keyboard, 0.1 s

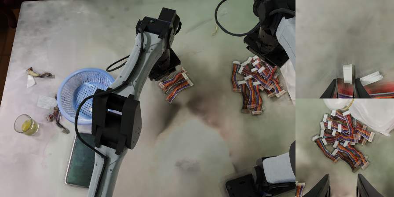R 221 671 357, 18 97 16, 69 0 -72, 31. L -48 847 398, -1 100 -2, 87 1 49, 19. Camera 864, -10 93 36, 99 11 0

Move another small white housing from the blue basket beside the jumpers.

L> a1 r15 i1
